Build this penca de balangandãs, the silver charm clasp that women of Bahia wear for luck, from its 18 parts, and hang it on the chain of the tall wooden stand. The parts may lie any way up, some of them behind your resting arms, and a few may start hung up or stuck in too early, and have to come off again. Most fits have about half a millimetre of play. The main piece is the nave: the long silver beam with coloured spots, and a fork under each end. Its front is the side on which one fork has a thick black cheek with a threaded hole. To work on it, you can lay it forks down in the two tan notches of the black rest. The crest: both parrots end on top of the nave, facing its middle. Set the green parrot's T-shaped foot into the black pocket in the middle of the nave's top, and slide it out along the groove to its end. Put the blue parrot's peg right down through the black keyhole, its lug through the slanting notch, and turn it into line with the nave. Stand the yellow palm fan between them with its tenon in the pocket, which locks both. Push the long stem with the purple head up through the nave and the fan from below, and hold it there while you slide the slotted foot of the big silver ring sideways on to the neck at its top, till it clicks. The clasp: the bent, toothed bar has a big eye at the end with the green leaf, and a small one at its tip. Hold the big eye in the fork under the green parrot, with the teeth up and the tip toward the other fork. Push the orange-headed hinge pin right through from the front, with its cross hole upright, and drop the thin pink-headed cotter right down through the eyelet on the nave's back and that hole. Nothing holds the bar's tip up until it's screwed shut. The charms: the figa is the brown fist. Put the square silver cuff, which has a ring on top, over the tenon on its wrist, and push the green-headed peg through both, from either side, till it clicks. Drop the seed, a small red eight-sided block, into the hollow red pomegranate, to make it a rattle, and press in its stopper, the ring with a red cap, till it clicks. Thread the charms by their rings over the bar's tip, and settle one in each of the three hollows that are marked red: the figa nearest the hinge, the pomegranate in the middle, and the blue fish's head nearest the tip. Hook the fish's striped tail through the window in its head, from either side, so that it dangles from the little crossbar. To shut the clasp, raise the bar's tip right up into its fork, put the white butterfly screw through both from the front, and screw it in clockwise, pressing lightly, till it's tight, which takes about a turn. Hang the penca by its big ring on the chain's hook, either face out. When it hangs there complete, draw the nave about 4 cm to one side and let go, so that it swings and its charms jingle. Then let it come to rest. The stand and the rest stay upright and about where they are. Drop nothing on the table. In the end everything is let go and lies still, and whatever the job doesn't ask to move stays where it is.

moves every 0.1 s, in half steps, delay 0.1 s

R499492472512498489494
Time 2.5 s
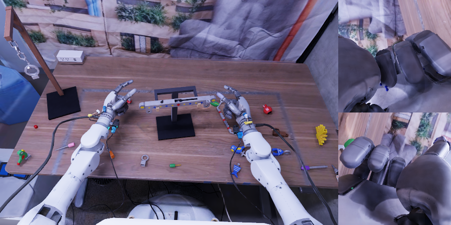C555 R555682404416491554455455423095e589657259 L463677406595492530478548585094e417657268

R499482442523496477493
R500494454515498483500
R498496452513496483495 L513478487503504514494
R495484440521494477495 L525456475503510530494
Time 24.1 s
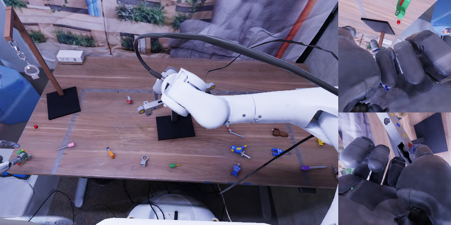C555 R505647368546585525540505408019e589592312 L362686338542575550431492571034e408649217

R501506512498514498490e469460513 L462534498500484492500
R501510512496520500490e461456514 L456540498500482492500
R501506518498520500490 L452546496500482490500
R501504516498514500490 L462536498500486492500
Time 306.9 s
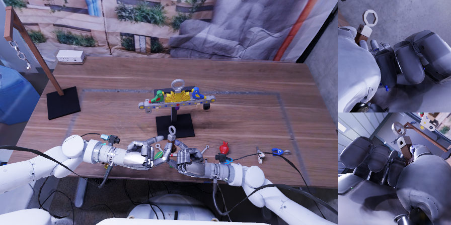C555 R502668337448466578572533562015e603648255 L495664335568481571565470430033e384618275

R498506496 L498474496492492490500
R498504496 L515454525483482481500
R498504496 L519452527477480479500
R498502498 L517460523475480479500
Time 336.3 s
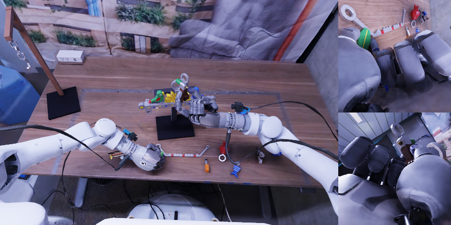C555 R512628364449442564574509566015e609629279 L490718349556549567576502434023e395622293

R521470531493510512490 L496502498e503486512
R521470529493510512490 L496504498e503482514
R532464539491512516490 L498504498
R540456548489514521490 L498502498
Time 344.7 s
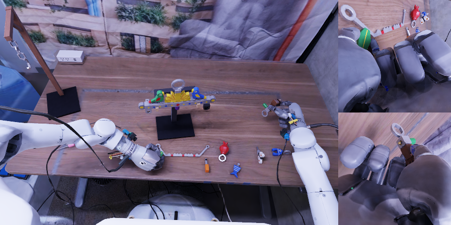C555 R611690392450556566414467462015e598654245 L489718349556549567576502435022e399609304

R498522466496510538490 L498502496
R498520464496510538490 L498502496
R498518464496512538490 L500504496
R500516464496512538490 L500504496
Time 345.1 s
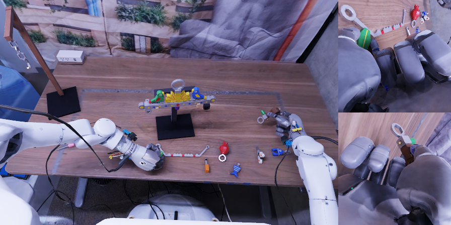C555 R609695385440543567424443469015e594657242 L489718349556549567575503434022e400608305

R498516464496512540490 L500502496
R500512462496512538490 L498486496
R500512460494512538490 L498468496
R500508462496512536490 L504440500502500500490
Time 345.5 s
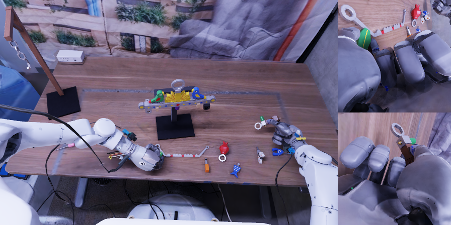C555 R608698378435528571441423477015e589660239 L488717348556550567576503435022e399607305

R500506466496510534490 L514416507506502496490e478444495
R499502476497508524490 L516426509508502496490
R501500474497508524490 L519440511520504497490
R494500466495510532490 L524444507534506496490
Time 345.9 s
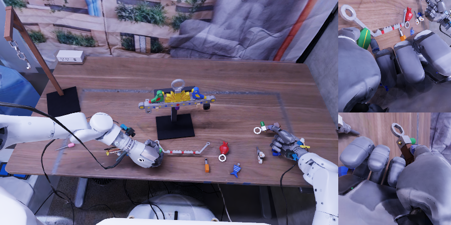C555 R607699371435516575458411482015e585661237 L488707348556547568575507434022e395600303

R494502458494510538490 L530440505540506494490
R496496460494510538490 L530442503538506492490
R496488462494510538490 L530444505538506492490
R496486462496512538490 L530446505540506492490
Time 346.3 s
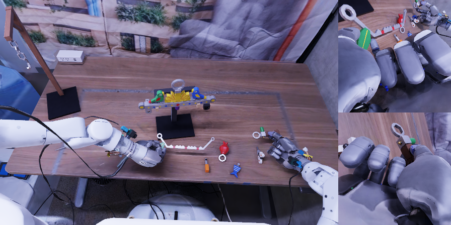C555 R604700363437503578482402489015e580663237 L492699350559527576572524435022e391596299

R494480464496510538490 L530448503538508492490
R492476462496508540490e502500496 L530450501538508492490
R492468466496508540490e529490471 L530452505538508488490
R496480456492508538490 L530456503535508486490
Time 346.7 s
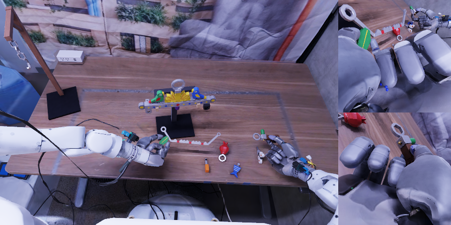C555 R601694356443487581511401491015e578664237 L496691353563502577570540441022e388596295

R494480450492506538490 L528466501533506484490
R490472454494504538490e524488461 L528468499533506482490
R488464458494502538490e536480448 L532472499533506480490
R484462459494498538490 L534472498533504478490
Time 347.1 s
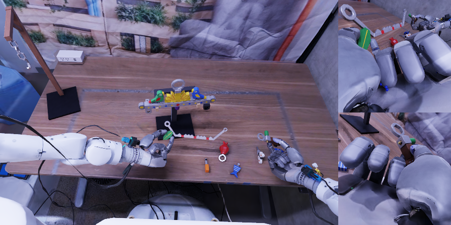C555 R599685349452473584538408492015e583661229 L500684355564476573573547451022e390598297

R478456457496496538490 L543466484535508486490e618430621
R478450459496496538490e555452425 L547460476536506492490
R480440461498496538490e563440423 L560446461536502496490
R478434459498492538490 L568434453536500498490e564482539
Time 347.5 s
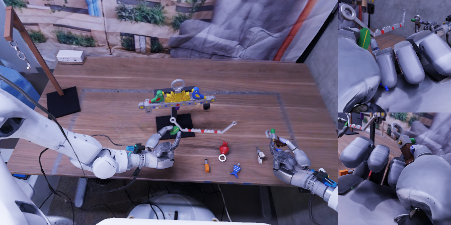C555 R597672342462460583564423492015e592655218 L507677355560451563578551465022e407590314

R478424461502492538490 L574418445536500502490e566476537
R484414465504492536490 L574414445536500506490
R483444475503494524490e540446464 L560430453526502505490
R481480487500496510490e535454474 L543452468514502501490e557476521
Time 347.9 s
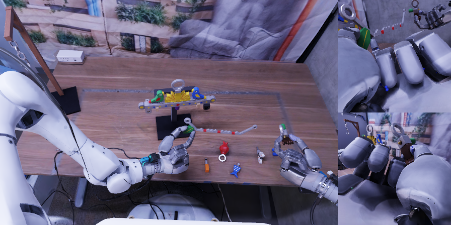C555 R594654336471447580582443492015e600645209 L519663347561438549577561482022e418588320

R477502489496496506490 L525468479508502502490e559472521
R482498493498496506490 L525472479508504502490
R486494495 L517480485506502502490
R488494497502498504490e518476493 L516482489506502500490e541482510
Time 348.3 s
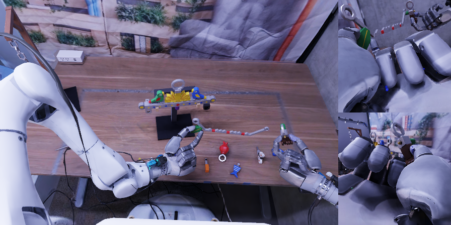C555 R592652334472446580585447494015e604640205 L523657343562435544576564487022e427585323

R490492496e522470491 L514484489e544480510
R488502495498498502490 L513486487504502502490
R488500497 L510486490504500502490
R490496498500498504490 L512486489504500502490
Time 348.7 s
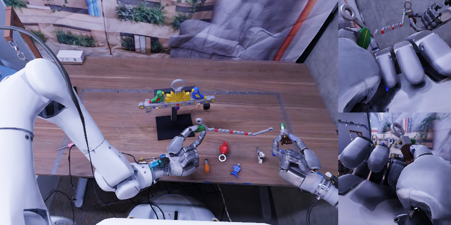C555 R591651334474445579586449493015e606636204 L525654342563434541575565490022e432583325

R492496498e514482499 L508492492
R494500498e514482499 L504496494
R496506496 L502498496
R496506498 L502498496
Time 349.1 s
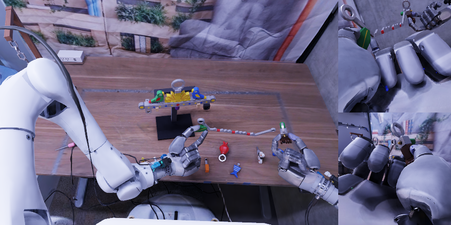C555 R590649334474444579587451493015e608634204 L526653342563433540575566491022e433583325

R496504500 L502498496
L502496498
hold
hold
